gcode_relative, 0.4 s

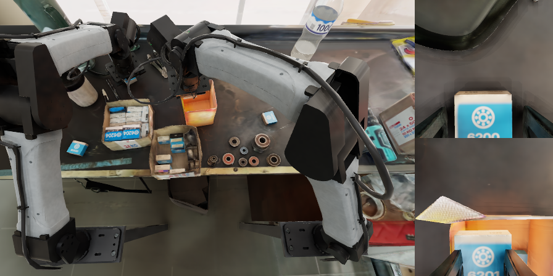R 412 37 101, 40 7 -91, 19 -98 1, 34. L 543 270 17, 33 25 -91, 59 -81 -1, 63. Camera 52 -2 548, 41 -3 -91, -2 -100 2

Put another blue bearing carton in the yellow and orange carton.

T1 G91 G1 X-0.3 Y-0.7 Z1.0 A0.0 B0.0 C0.0 S31.0
T2 G91 G1 X0.0 Y0.0 Z0.0 A0.0 B0.0 C0.0 S62.3
